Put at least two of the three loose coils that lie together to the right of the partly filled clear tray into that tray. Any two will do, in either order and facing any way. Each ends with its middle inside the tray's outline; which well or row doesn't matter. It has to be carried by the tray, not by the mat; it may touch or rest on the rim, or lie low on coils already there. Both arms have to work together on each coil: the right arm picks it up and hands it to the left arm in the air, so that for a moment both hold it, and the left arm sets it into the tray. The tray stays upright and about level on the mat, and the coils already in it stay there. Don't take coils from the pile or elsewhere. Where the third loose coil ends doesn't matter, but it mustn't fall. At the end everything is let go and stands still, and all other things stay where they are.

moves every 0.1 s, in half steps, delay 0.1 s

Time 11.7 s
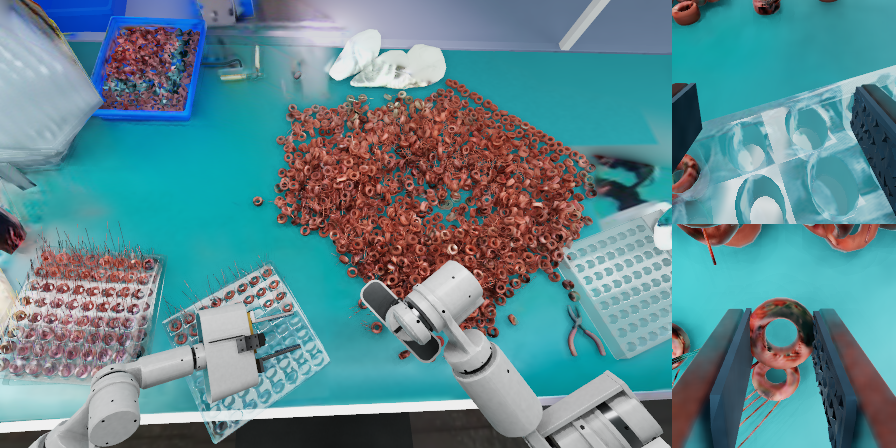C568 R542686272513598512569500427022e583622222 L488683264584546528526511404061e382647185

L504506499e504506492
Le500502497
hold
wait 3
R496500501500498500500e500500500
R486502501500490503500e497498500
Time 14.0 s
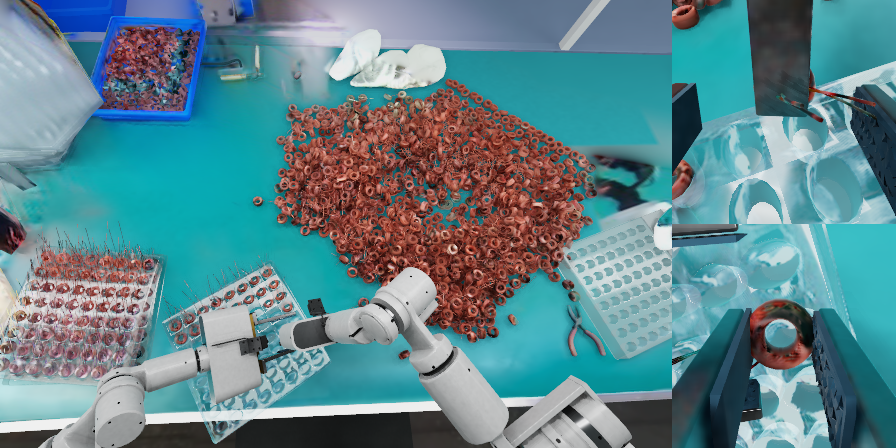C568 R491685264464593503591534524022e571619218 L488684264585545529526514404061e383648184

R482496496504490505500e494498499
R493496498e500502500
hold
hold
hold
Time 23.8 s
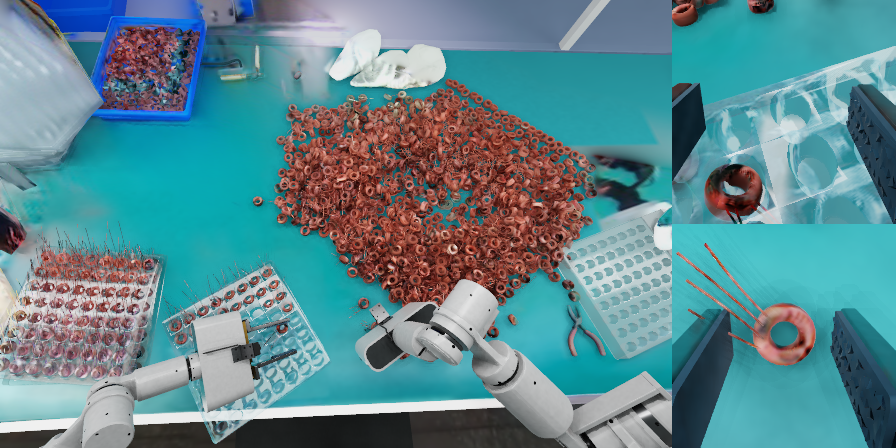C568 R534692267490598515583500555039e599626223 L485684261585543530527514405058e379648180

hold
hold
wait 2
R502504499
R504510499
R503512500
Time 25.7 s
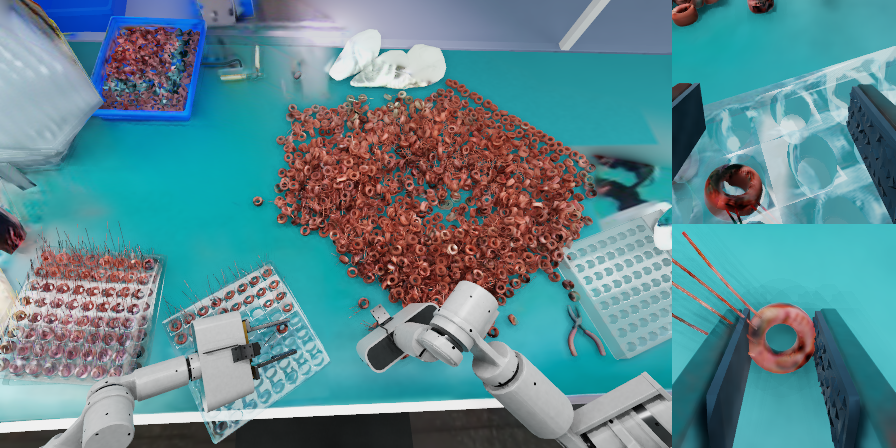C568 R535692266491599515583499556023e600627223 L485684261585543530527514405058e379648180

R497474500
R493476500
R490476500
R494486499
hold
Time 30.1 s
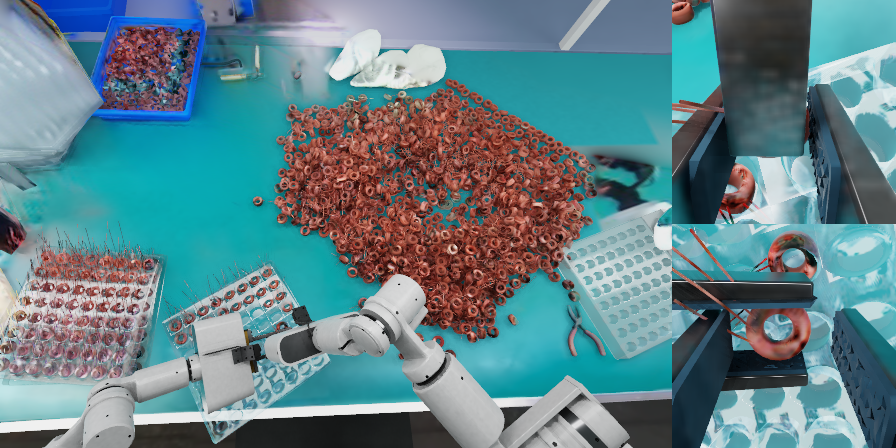C568 R484682260460592503588537530039e571618218 L486684261585544530526514405025e379649180

R511482502 L505508489498498497490
R512486503e519490516 L513506481495498494490
R510490503e516488515 L511506485496498495490
R512488506 L511506485495498494490
R514484505 L515508479494496492490
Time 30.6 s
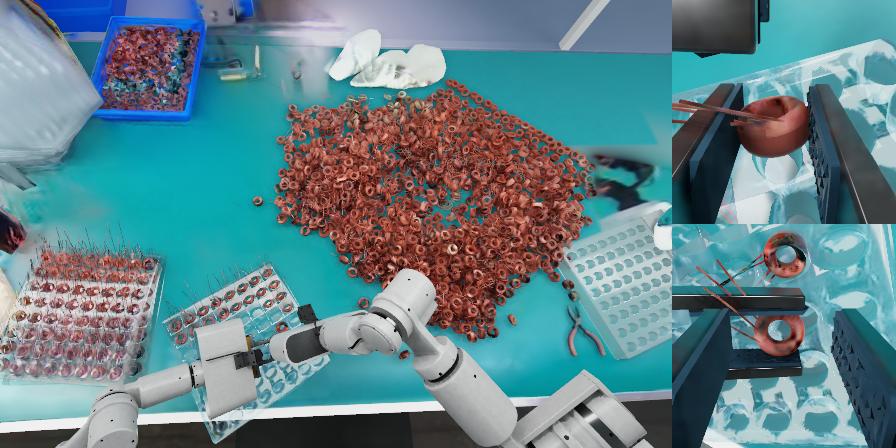C568 R487678261460592503588537530039e574617221 L487686258586542530528510405025e380650177

R515482504 L513508481493496490490
R515484504 L511508485493496490490
R515484504 L509508489493496490490
R516484505 L506510491493496490490
R516484505e519488516 L504508495495498494490
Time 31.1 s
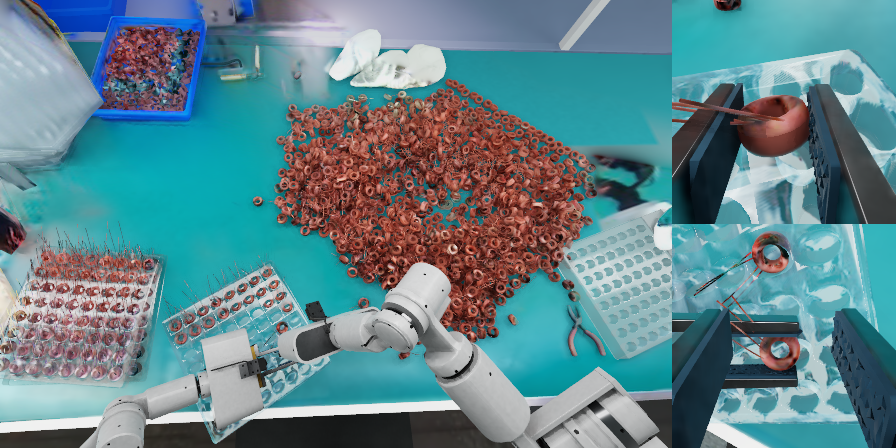C568 R491673261460592503588537531039e578617223 L490689253588536531532502405025e382653172

R515484504e519486516 L502508499
R516482505 L500504500500500500514
R516484505 L500500500500500500514
R514484505 L500500500500500500507
R512484503
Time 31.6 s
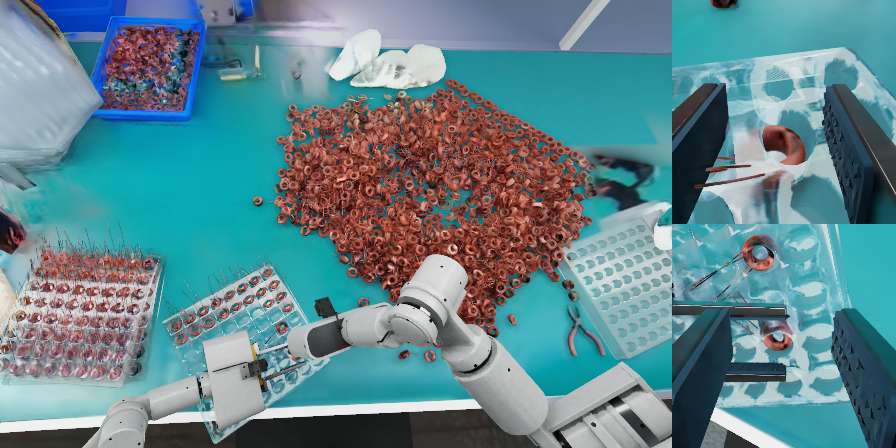C568 R496669263460592503588537531039e582615225 L491690253589534531533500406038e382654171

R510490503
R511490505 L497488500500500500509
R512486503 L496476498500500500509
R508490501 L497484500
R510490503e513488511 L494486499
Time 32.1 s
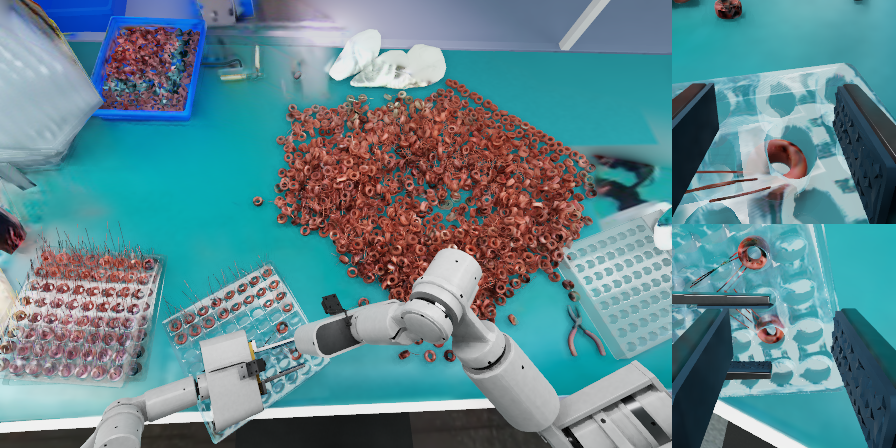C568 R498665263460592503588537531039e584614227 L490687253589534531533500406046e381653171

R514486505e517486513 L490478497e478490504
R516484505 L490476497e476488505
R515484504 L490476497
R510490503 L493486498
R501498502
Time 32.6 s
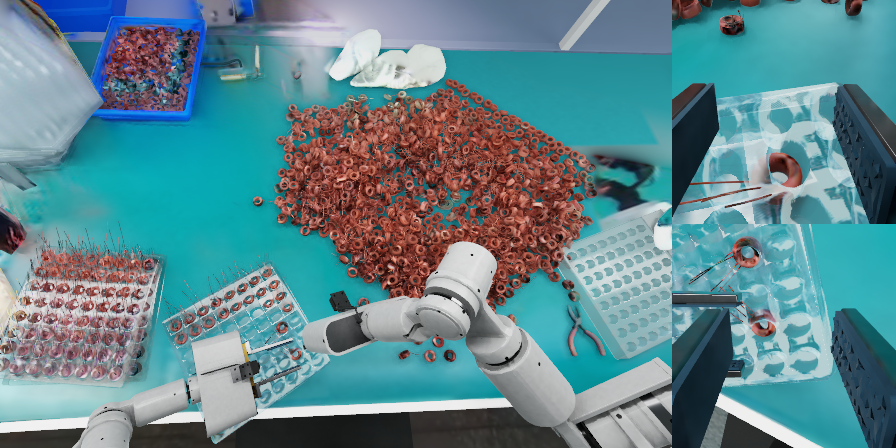C568 R502662264460592503588537531039e587612229 L488681252589534531533500406046e377651171

R500500500
hold
hold
hold
hold
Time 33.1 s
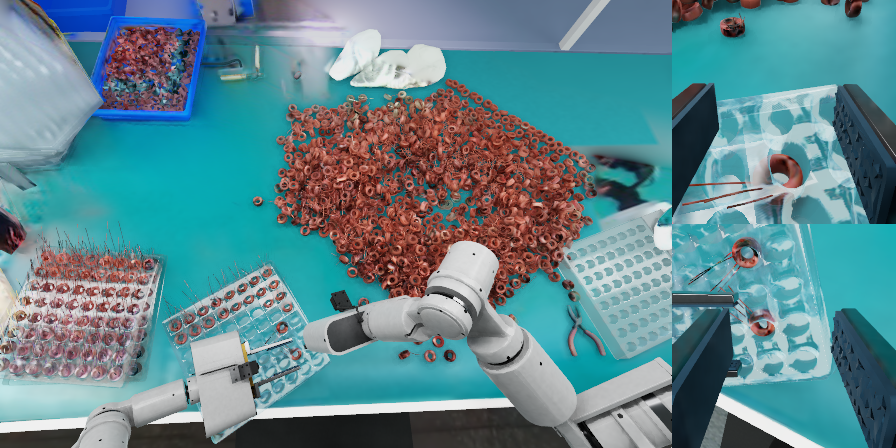C568 R502662264460592503588537530039e588612229 L488681252589534531533500406046e377651171

hold
hold
hold
hold
hold
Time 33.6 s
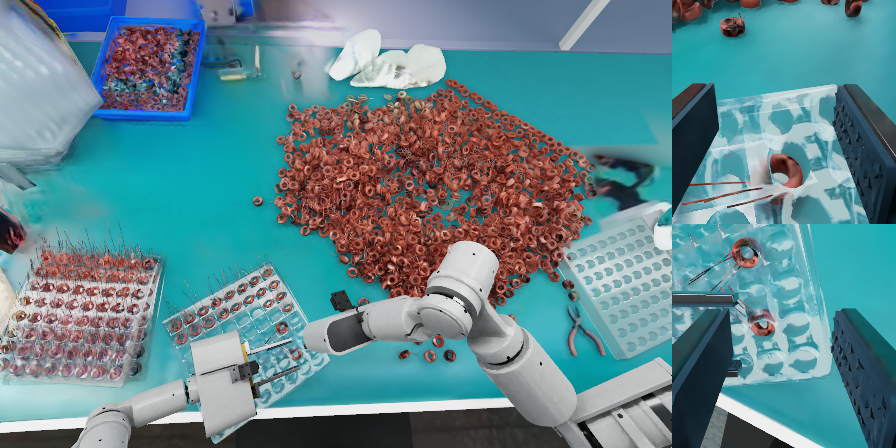C568 R502662264460592503588537530039e588612229 L488681252589534531533500406046e377651171

hold
hold
hold
hold
hold
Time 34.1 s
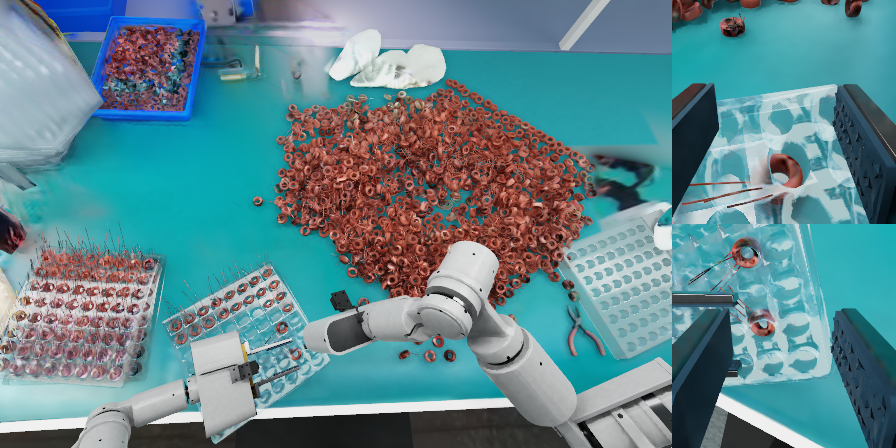C568 R502662264460592503588537530039e588612229 L488681252589534531533500406046e377651171

done
